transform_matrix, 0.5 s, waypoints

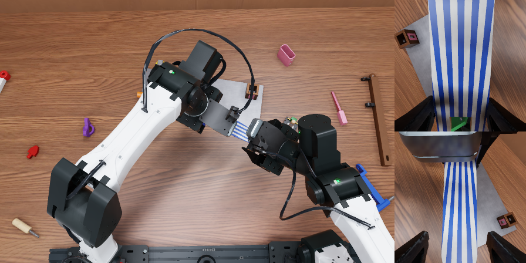R 262 -106 174, 54 58 -62, 83 -49 26, 58. L 332 1 161, 15 -28 -95, -82 50 -28, 47. Camera 27 32 912, 33 -1 -95, -2 -100 0
right matrix: 0.149 0.831 0.536 0.262 0.654 -0.489 0.577 -0.106 0.742 0.265 -0.616 0.174; gripper: 0.058
left matrix: -0.553 -0.820 0.149 0.332 -0.819 0.500 -0.282 0.001 0.157 -0.278 -0.948 0.161; gripper: 0.047

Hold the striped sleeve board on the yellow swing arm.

right matrix: 0.158 0.829 0.537 0.263 0.656 -0.494 0.571 -0.107 0.738 0.262 -0.622 0.175; gripper: 0.000
left matrix: -0.554 -0.819 0.147 0.332 -0.818 0.502 -0.281 0.001 0.156 -0.276 -0.948 0.161; gripper: 0.004
